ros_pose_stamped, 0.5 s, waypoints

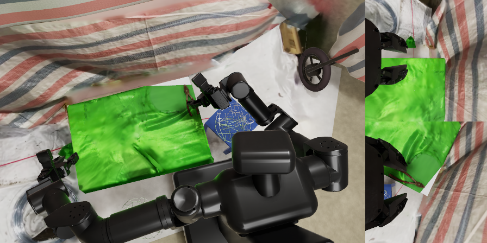R 464 60 95, 44 28 -85, 53 -85 0, 75. L 311 747 73, 57 0 -82, 1 -100 0, 40. Camera 78 220 1216, 23 -6 -97, -24 -97 0
right_pose: {position: {x: 0.4641, y: 0.0605, z: 0.0953}, orientation: {x: -0.926, y: -0.262, z: -0.260, w: 0.076}}
right_gripper: {position: 0.0745}
left_pose: {position: {x: 0.3107, y: 0.7473, z: 0.0733}, orientation: {x: -0.955, y: -0.005, z: -0.297, w: 0.000}}
left_gripper: {position: 0.0399}

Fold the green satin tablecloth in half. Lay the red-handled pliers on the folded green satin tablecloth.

right_pose: {position: {x: 0.4855, y: 0.0845, z: 0.0173}, orientation: {x: -0.956, y: -0.185, z: -0.225, w: 0.043}}
right_gripper: {position: 0.0750}
left_pose: {position: {x: 0.3492, y: 0.7507, z: 0.0149}, orientation: {x: -0.953, y: -0.007, z: -0.303, w: -0.001}}
